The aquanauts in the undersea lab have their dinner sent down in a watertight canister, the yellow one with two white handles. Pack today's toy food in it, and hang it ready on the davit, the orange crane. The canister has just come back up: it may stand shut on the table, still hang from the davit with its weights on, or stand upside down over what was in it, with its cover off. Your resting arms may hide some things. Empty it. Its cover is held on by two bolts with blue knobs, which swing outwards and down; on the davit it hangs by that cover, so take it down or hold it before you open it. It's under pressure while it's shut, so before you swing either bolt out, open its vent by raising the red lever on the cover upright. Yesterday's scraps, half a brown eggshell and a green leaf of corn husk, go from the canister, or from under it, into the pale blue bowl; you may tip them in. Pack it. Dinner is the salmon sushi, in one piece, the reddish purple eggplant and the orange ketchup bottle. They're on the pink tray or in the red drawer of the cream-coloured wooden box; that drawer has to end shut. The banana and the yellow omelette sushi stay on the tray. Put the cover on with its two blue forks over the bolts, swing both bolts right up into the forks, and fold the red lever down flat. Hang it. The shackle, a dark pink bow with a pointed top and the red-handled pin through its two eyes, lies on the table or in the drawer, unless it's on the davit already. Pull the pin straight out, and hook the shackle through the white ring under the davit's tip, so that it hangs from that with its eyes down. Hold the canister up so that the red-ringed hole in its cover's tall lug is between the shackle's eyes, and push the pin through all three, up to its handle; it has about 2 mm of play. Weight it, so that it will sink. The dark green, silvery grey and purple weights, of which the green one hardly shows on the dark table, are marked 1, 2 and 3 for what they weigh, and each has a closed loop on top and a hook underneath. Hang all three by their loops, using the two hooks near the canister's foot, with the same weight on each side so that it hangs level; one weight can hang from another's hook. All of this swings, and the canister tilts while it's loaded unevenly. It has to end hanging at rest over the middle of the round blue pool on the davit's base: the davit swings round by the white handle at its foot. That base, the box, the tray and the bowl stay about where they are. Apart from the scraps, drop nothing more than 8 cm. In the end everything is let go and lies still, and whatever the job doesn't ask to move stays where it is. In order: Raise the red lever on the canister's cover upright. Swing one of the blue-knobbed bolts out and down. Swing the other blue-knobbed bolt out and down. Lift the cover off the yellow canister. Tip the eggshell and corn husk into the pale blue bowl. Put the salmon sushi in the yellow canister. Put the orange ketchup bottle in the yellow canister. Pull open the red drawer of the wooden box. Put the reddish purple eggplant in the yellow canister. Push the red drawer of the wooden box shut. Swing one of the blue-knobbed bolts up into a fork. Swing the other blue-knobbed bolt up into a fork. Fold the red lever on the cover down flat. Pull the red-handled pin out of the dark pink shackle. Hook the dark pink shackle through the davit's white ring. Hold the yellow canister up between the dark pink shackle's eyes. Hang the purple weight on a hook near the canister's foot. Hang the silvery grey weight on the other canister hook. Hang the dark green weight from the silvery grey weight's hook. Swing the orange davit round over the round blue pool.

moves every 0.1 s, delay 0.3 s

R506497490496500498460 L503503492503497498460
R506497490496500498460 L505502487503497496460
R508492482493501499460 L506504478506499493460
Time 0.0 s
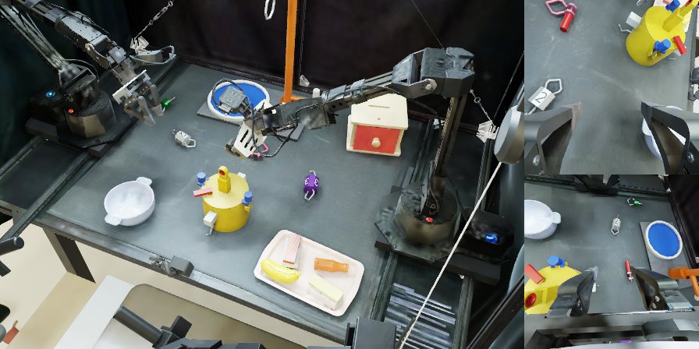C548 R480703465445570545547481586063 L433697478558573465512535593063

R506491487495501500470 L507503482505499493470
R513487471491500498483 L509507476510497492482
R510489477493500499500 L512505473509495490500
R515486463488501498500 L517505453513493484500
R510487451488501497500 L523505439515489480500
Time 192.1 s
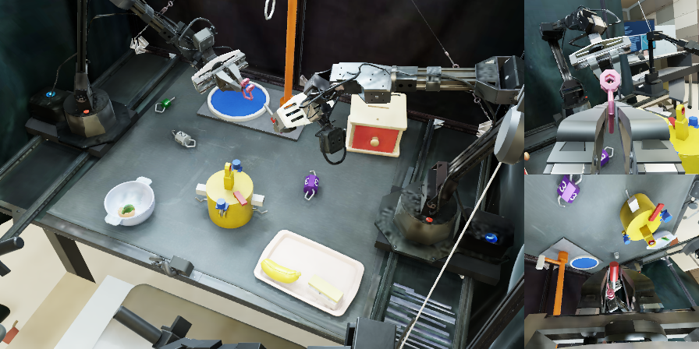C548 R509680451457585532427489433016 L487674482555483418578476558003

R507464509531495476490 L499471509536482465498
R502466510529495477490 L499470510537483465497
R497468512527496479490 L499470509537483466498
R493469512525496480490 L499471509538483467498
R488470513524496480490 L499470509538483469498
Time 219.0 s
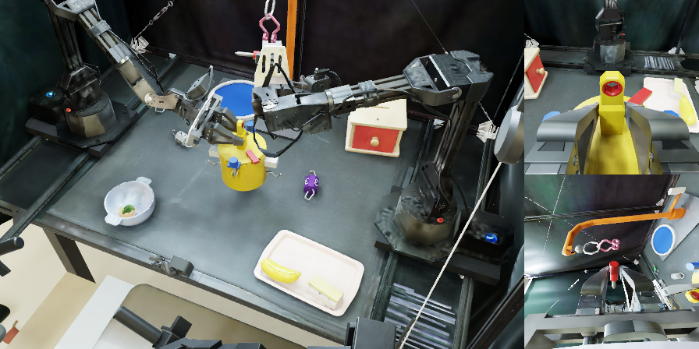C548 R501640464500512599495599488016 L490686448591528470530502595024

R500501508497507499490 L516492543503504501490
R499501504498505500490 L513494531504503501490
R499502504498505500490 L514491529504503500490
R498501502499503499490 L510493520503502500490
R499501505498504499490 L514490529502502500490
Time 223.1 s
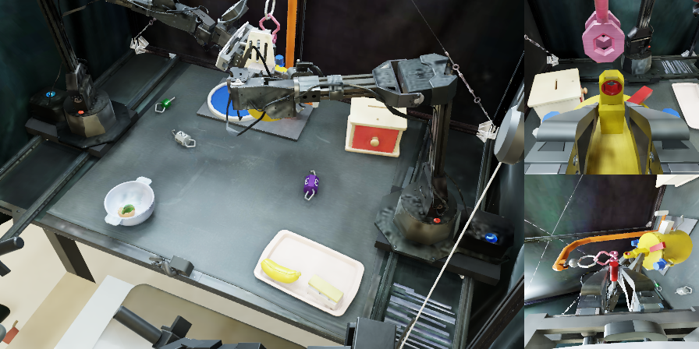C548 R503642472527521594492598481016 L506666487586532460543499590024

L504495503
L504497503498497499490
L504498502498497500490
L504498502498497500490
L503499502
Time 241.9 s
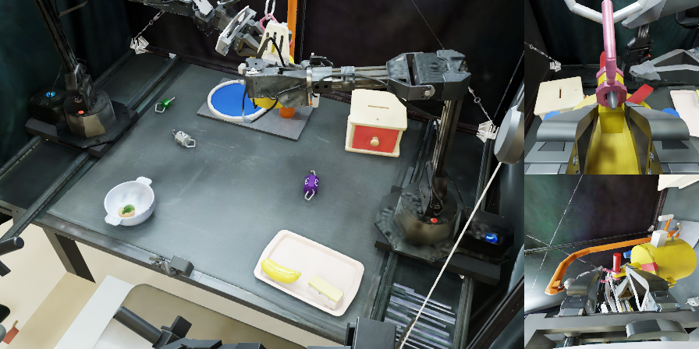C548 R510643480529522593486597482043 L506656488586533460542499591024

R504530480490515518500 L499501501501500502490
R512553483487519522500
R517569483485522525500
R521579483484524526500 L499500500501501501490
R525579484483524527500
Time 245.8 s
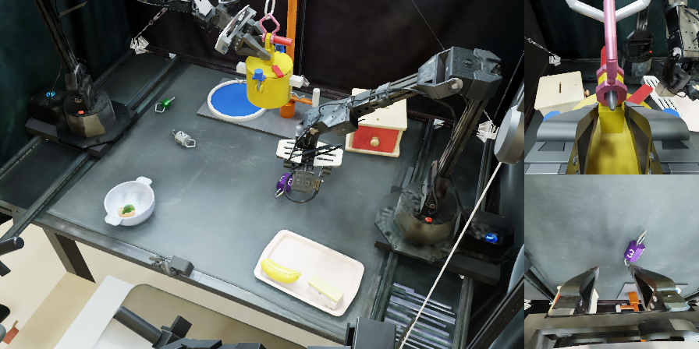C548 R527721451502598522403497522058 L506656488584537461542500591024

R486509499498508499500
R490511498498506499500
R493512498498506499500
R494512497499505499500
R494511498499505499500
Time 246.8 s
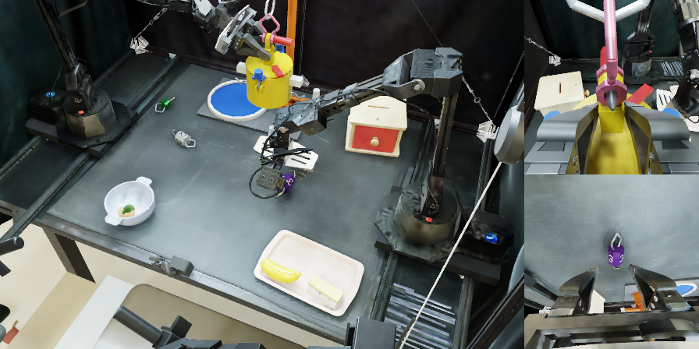C548 R515723453508598520411498545060 L506656488584537461542500591024

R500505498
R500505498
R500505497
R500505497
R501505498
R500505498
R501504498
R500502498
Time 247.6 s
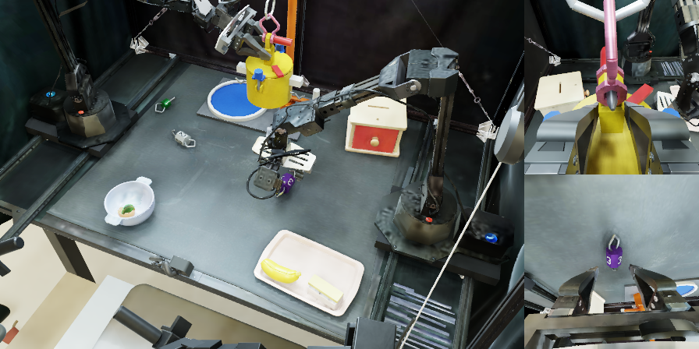C548 R514724454508598520411498546060 L506656488584537461542500591024

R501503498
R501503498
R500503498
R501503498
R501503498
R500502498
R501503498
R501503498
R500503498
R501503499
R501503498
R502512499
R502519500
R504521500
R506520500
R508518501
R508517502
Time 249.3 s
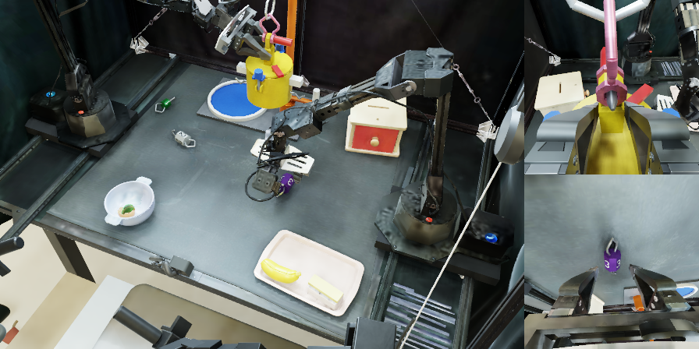C548 R513727454507598520411497546060 L506656488584537461542500591024

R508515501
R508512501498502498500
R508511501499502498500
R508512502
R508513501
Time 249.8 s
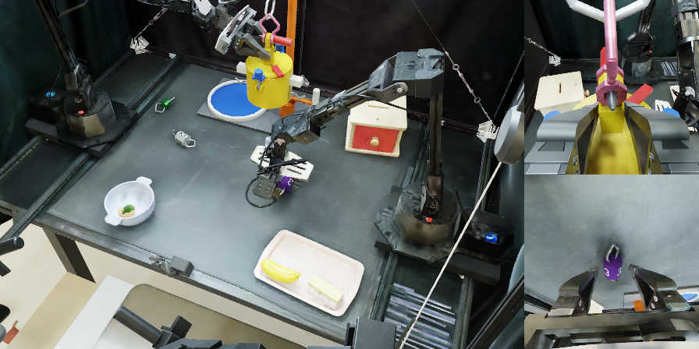C548 R513732454507598520411497545060 L506656488584537461542500591024

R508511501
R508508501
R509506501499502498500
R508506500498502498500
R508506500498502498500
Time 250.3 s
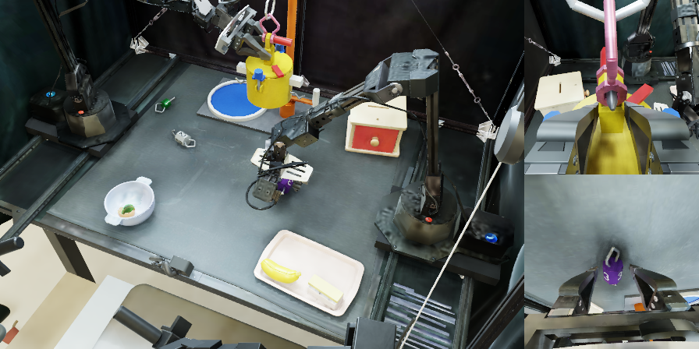C548 R513735454507598520411497545060 L506656488584537461542500591024

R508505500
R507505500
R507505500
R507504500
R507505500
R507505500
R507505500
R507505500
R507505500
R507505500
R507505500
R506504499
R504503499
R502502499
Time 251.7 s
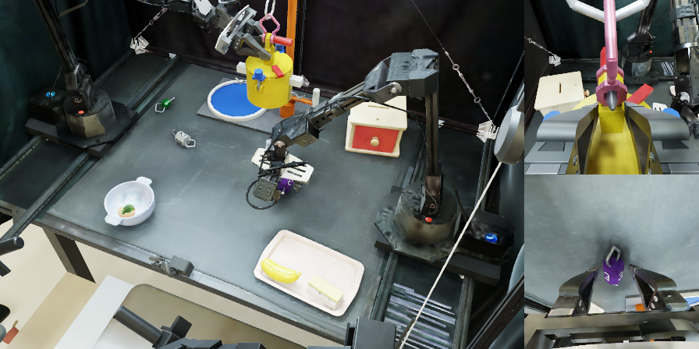C548 R514735455507598519411498546060 L506656488584537461542500591024

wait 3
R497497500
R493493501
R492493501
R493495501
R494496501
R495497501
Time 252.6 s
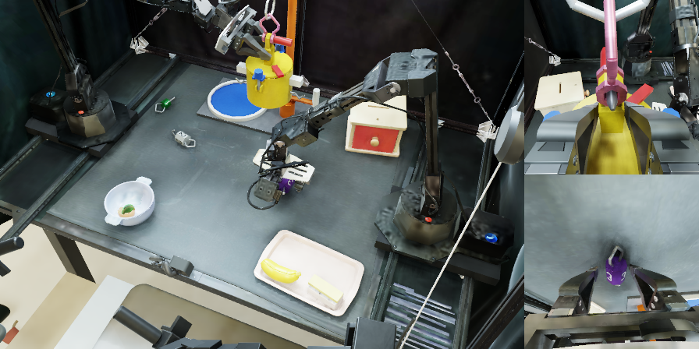C548 R515735454510598518412500547060 L506656488584537461542500591024

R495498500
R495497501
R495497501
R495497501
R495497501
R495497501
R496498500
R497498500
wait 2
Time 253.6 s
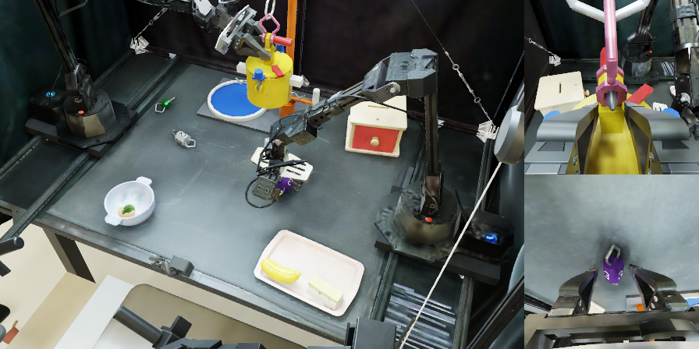C548 R514735455509598518412500547060 L506656488584537461542500591024

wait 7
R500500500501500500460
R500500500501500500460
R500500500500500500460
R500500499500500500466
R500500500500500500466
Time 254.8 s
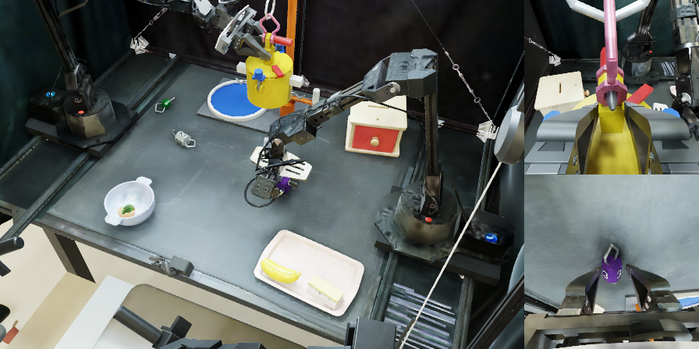C548 R513734455509598518412499547041 L506656488584537461542500591024

R500500500500500500466
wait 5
R500487500
R500475500
R501462501501501503490
R500456501501503505490
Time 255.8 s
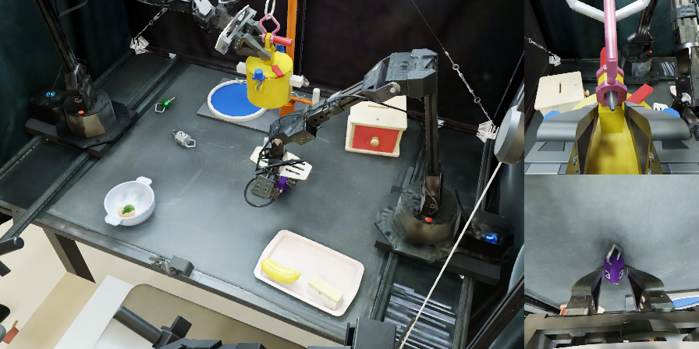C548 R514734455509598518412500548035 L506656488584537461542500591024

R503459505502512515490
R506465509503521524490
R511473513504528532490
R514479513504530534490
R513481513503531535490
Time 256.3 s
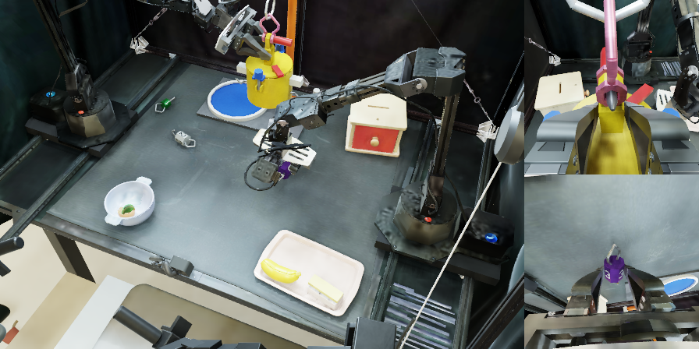C548 R514719455501598519417490555035 L506656488584537461542500591024

R513482513504531535490
R514482513504530535490
R514482513504529534490
R513484512505526531490
R509490508504516521490
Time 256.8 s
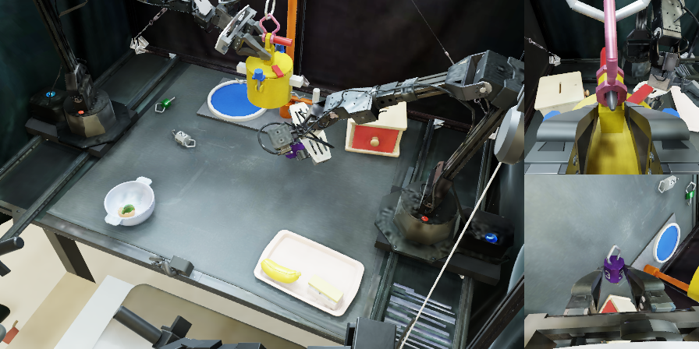C548 R519708461463587534468454583035 L506656488584537461542500591024

R507492506505513517490
R506494504504511514490
R508490505505516520490
R510487508506521526490
R513483511507526530490
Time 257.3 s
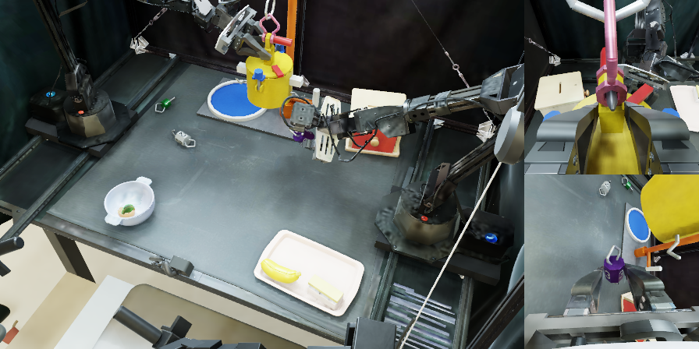C548 R523701467448566555523449583035 L506656488584537461542500591024

R512481511508526530490
R513481511508527530490
R515483512507529530490
R511485512506525526490
R507488512505521521490
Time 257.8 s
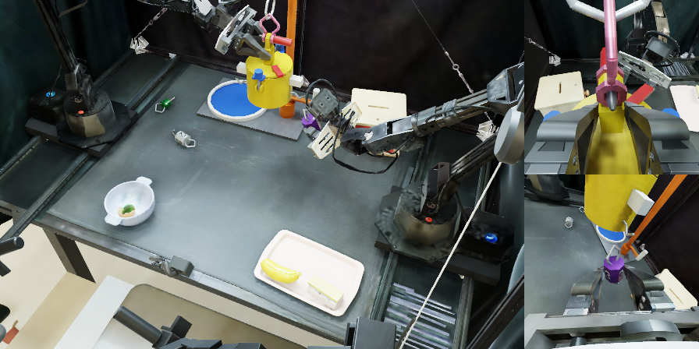C548 R528693471451539578573468561035 L506656488584537461542500591024

R495492514504513513490
R487496514503506506490
R488499510
R494499506
R497500502
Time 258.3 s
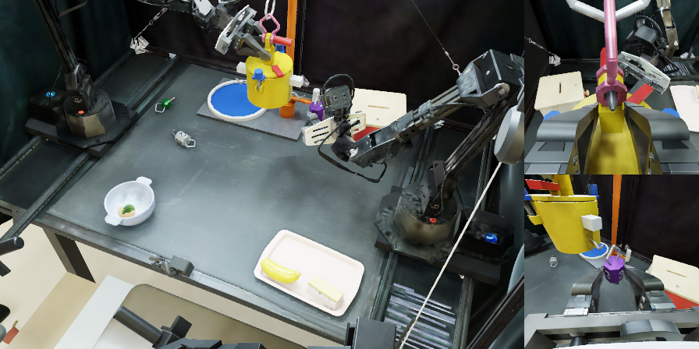C548 R531688477470520593595495532035 L506656488584537461542500591024

R497500501
R497500501
R497500501
hold
hold
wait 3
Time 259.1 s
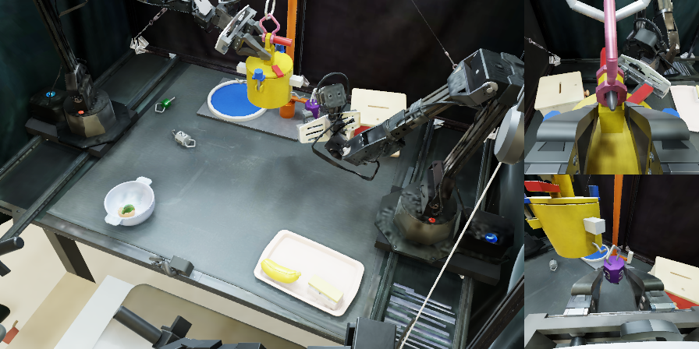C548 R529688479471519594595496531035 L506656488584537461542500591024

hold
hold
hold
R499500501
R497500503500500502490
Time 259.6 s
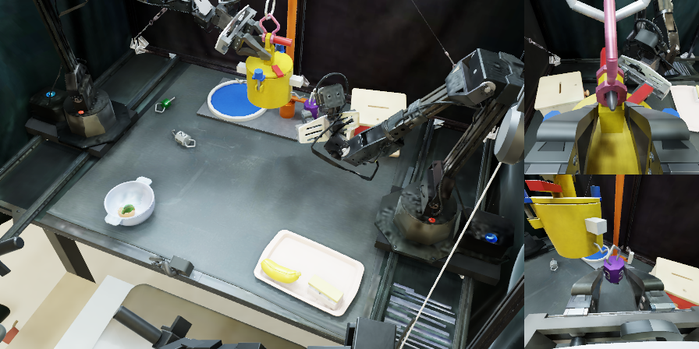C548 R529688479470519594595495531035 L506656488584537461542500591024

R496500504499501503490
R495501505
R494501504499500502490
R494502504500500502490
R493502504
R491501504
R492501504
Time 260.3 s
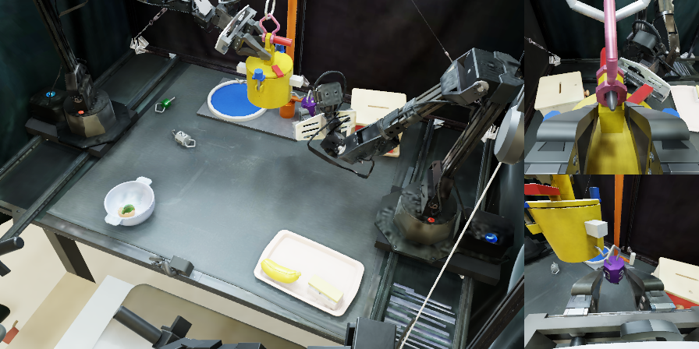C548 R527688481471518594595499530035 L506656488584537461542500591024

R491502504
R493504503
R494506503
R496506502
R497507501
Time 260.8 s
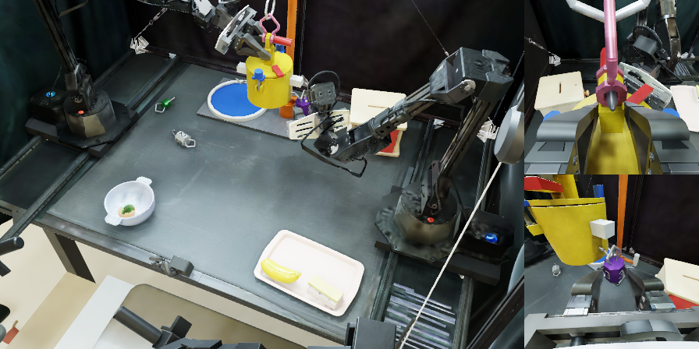C548 R524689482471517594595499530035 L506656488584537461542500591024

R498507501
R498507501
R500504501
hold
hold
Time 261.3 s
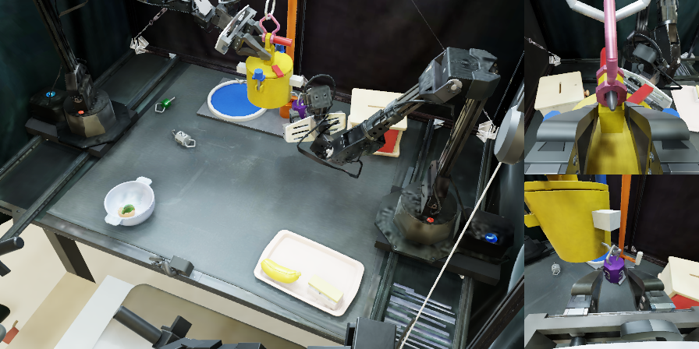C548 R522692483470518594595500530035 L506656488584537461542500591024

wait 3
R500500500500500501516
R501500500500500501516
R501501500500500500514
R501501500
R501502499
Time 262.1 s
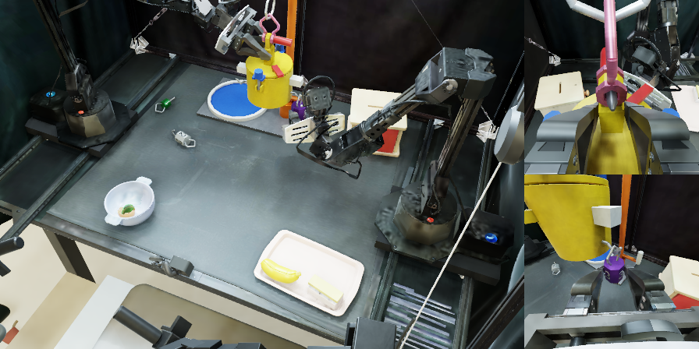C548 R521693483470518594595500530036 L506656488584537461542500591024

hold
hold
hold
R500502499
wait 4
R504499488
R507498478
R502494467
R498492463500500500500
R482493464501503500500
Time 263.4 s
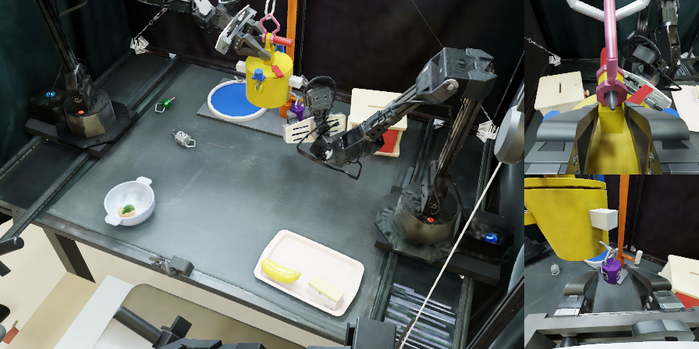C548 R522692482471518594596501529050 L506656488584537461542500591024

R466491467502505501500
R454492470503505500500 L499500500501500501490
R451492473503506501500 L498500500501500502490
R447494483503506501500 L498501501502500502490
R445494492503507501500 L498499501502501502490
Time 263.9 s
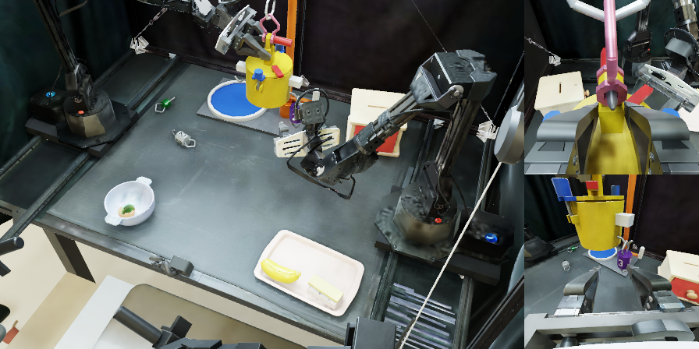C548 R515689468475516595597500526050 L506656488584537461542500591024

R446496507503508501500 L497500500502501502490
R449497519504508502500 L497500501502501502490
R460498525503508502500 L497500501502500502490
R469497526503506502500 L498500502502500503490
R482496515502503502500 L497500502502500503490
